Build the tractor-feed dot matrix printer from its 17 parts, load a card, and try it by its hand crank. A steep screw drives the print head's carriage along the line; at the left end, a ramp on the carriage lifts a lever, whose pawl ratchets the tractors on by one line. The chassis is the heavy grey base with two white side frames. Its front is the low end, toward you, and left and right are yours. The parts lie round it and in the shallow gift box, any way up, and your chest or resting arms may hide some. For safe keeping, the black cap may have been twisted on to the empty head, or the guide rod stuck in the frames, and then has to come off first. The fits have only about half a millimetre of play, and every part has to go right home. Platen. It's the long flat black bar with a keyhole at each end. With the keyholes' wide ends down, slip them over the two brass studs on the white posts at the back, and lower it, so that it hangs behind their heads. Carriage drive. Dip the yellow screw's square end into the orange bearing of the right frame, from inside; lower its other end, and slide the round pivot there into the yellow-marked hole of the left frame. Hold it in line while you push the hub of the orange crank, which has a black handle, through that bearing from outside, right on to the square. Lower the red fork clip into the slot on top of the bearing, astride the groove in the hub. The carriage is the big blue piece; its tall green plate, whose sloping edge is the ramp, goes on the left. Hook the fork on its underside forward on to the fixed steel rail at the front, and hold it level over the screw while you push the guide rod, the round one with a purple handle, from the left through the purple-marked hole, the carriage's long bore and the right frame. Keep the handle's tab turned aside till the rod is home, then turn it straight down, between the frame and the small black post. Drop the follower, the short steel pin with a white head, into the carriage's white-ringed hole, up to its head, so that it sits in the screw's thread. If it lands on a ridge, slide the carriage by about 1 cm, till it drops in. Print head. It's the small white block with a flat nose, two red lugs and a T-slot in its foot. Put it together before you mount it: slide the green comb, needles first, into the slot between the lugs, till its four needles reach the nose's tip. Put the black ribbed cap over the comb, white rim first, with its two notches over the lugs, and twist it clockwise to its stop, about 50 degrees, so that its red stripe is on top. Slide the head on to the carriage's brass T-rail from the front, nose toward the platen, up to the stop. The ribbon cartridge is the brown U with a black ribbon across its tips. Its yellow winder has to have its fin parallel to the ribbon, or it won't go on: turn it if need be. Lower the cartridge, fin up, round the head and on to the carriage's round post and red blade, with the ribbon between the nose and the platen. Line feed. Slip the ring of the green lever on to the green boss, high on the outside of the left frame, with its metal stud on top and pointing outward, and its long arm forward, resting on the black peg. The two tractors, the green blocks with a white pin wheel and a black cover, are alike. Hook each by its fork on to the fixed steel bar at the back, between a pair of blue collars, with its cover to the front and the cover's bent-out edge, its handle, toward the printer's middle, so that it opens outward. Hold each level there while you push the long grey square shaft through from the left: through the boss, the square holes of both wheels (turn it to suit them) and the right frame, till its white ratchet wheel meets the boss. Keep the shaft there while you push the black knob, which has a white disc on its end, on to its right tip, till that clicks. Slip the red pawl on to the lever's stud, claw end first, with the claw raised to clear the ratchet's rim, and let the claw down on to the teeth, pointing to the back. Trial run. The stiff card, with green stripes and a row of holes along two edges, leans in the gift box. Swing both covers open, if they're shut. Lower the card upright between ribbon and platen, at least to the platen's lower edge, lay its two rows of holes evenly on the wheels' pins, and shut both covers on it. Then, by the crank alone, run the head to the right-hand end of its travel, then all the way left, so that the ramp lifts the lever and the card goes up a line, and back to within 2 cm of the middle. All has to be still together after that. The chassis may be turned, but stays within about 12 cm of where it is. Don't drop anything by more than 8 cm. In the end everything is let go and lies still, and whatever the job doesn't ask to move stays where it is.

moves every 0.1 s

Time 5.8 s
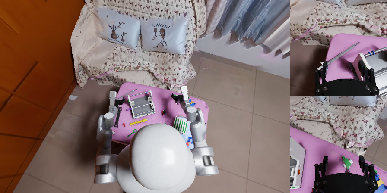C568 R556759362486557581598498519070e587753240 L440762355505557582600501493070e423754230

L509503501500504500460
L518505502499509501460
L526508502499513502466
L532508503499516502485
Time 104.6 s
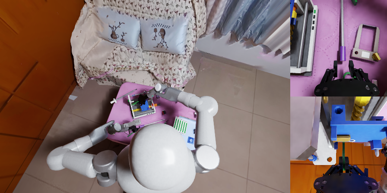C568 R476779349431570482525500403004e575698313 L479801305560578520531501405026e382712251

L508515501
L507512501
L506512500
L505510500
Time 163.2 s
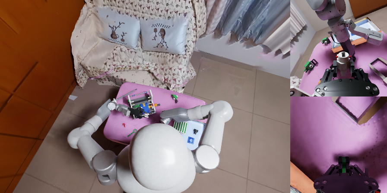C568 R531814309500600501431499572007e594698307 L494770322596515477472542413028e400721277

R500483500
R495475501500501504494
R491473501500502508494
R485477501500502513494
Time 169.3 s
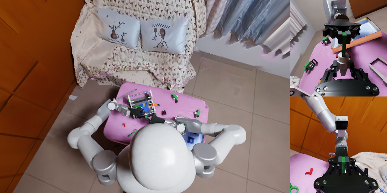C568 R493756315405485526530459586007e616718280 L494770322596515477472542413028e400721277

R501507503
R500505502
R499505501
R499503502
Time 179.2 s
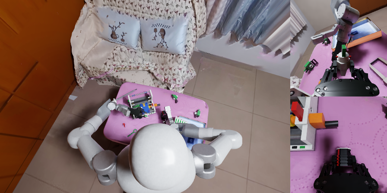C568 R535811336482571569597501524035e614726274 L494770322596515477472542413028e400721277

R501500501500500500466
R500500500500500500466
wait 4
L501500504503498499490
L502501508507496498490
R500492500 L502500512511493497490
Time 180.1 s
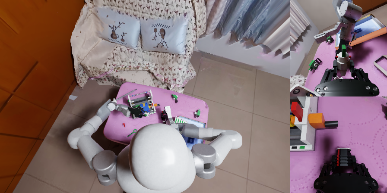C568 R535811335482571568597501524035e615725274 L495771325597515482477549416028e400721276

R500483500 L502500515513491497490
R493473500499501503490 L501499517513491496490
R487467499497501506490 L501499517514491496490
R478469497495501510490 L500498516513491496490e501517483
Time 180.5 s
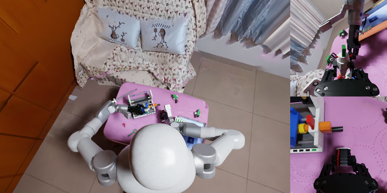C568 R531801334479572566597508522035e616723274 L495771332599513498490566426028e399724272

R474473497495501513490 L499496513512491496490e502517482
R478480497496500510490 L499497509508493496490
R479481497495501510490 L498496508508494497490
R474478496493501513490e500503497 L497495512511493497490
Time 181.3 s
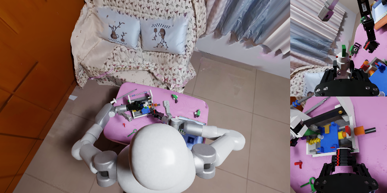C568 R513786330457572555590542516035e617722274 L492767342598503520508585449028e400733263

R484483498496501510490 L497496504508495497490
R479479496493500514490 L494493507513493496490
R478475495493500517490 L491492508514491495490
R482475495493500517490 L490493506514491495490
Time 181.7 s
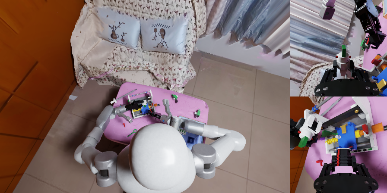C568 R504777328442566548578562511035e618722273 L489764345595493530517593468028e402738258

R484476493493500517490 L489493505514491495490
R485476494493500517490 L489494505514492495490e502504495
R487477494493501517490e505502488 L491496504511494496490e500500500
R489477495493501516490e504503488 L493497502508496498490
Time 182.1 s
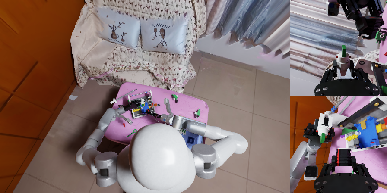C568 R498769326428555543562578504035e619721270 L486762347591481537525596486028e404740256

R489479494493500516490 L496497502504497499490
R491480497495500515490
R495488499496500510490
R496492502497500507490
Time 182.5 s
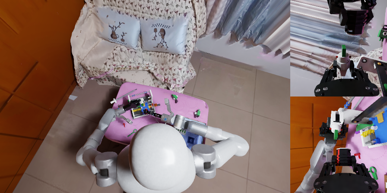C568 R494761325418542538544590497035e620722267 L485761347590479538526596490028e404740255

R494492505498501507490 Le497495505
R494492506498501507490 Le496495505
R495494505498500506490
R497496503
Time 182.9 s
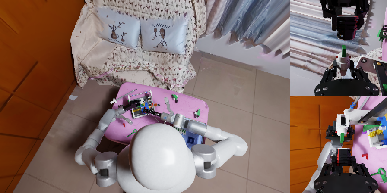C568 R492758326415536538537593495035e619723267 L485762347590479538526596490028e403739256

R498498504
R497499505e495508498
R497499507500500501490e494509498
R497499506
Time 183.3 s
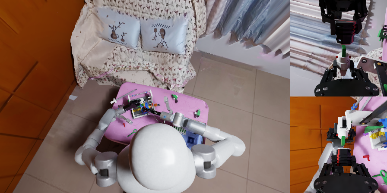C568 R491758328414535538536593494035e618725267 L485761347590479538526596490028e402739256

R498500504 Le498496504
R499499502 Le498496504
hold
hold
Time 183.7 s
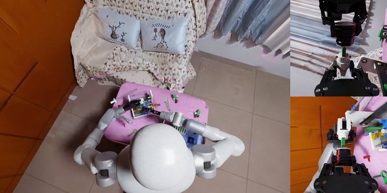C568 R490758329414535538535593494035e617726267 L485761347590479538526596490028e402738257

hold
R500499500499500501490
R500499500499499502490
R499499503
R499501506
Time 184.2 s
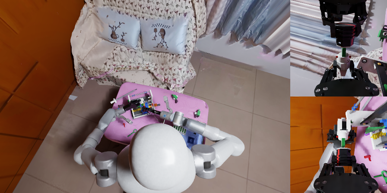C568 R490758330413534537534594493035e617726268 L485761347590479538526596490028e402738257

R497500507
R497500507
R497500507e494509498
R497501507e494509497
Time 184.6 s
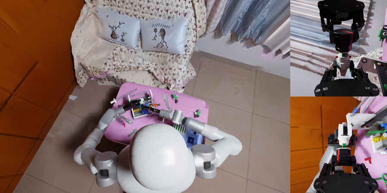C568 R489758333413534537534594494035e615728268 L485761347590479538526596490028e402738257

R497502506
R498502506
R497501506
R497500507
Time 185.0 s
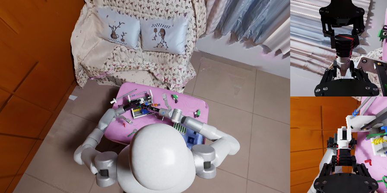C568 R488759335413534537534594494035e613730269 L485761347590479538526596490028e402738257

R497500507
R497501507e493508499
R497501506e493509498
R497501506
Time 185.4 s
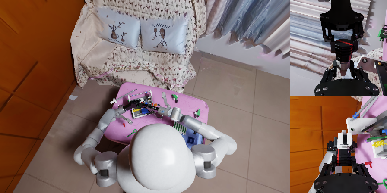C568 R487760337413534536534594494035e611732269 L485761347590479539526596490028e402738257

R499501504
R500500503
hold
hold
R500499501498501506490
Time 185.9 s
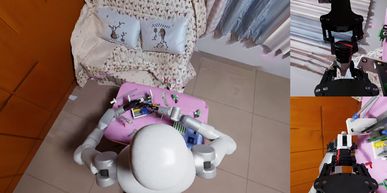C568 R487760338413533536532594493035e610733269 L485761347590479538527596490028e402738257

R500499501496502511490
R500500501494503514490
R500500501494503515490
R500500501494504515490e491516483
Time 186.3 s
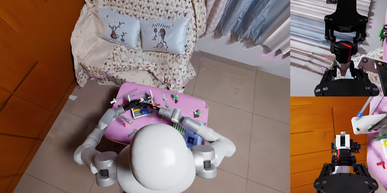C568 R487759338409518538513598485035e609736265 L485761347590479538527596490028e402738257

R500500501493504515490e489518481
R500500501493504515490
R500500501494504515490
R500500501494504515490
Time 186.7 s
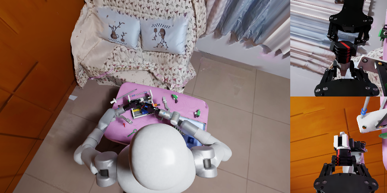C568 R487759338409501541491597477035e605741259 L485761347590479539527596490028e402738257

R500500501493503516490e483517482
R500500501493503516490e480519480
R500500501493505516490
R500500501493504515490
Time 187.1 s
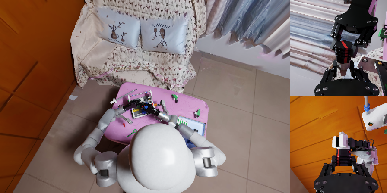C568 R487759338413485546468590470035e598747253 L484761347590479539527596490028e402738257

R500500501494504515490
R500500501494504514490e477514482
R500500501494503513490e475514480
R500500501496502508490
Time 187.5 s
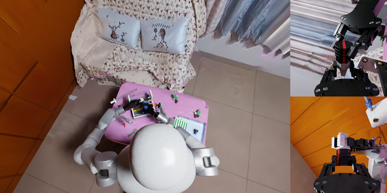C568 R487759338418473551452580465035e591752248 L484761347590479539526596490028e402738257

R500500501499501503490
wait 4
R500499500
hold
R500499500500500500514
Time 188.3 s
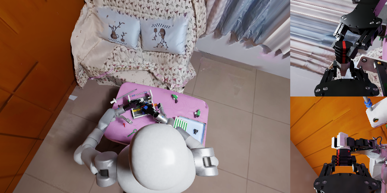C568 R487759338419472551451580465035e590752248 L484761347590480539526596490028e402738257

R500499500500500500513e496502496
R500499500500500500511e496502496
L498500502
L498500502
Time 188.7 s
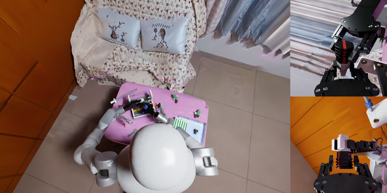C568 R487759339419472551451580465046e589753247 L485761347590479538526596490028e402738257

L498500502
L498500502
L498500502
L498500501
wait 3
R503499494
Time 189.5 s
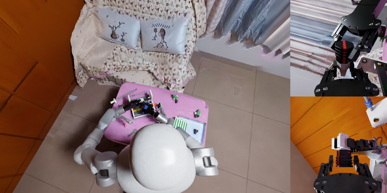C568 R487759338419472551451580465046e589753247 L485761347590479538526596490028e402738257

R505498487
R511498480500500498500
R515497477501501497500e513494472
R517501489504500491523e512494480
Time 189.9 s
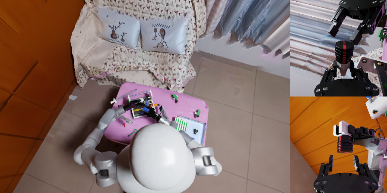C568 R490758331417475550454582466050e594751240 L485761347590479538526596490028e402738257

R516505501506500486523
R517504513508500483515
R516505516508500483500
R516503518509500483500 Le498496505
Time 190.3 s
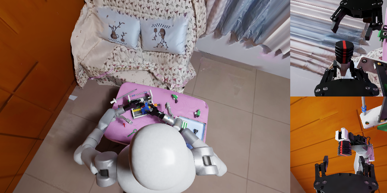C568 R497760334413490548475593474069e600747241 L485761347590479538527596490028e402738257

R516503518509500482500 Le498496505
R517502518509500482500
R517501518509501482500e511492508
R517501517509501482500e510492507 L504502503500502504490
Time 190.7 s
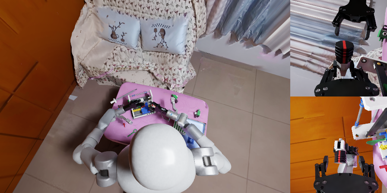C568 R503762340412508547501599486069e606743245 L485762347590480538525596489028e401736258

R518500517509500483500 L507506505499502508490
R519500517509500482500 L511508508498503513490
R519500517509501482500 L513511509497504516490
R519499515509501483500 L513509511498504517490
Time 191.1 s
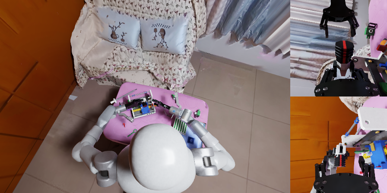C568 R510763346417525549527596497069e610739248 L489767350594500534505599485028e400734261

R519499515508501483500 L513509510497504518490
R520498514508501482500 L513508508497504518490
R520497514509501482500 L512507508497504517490
R521497513509501482500 L511508507497504517490
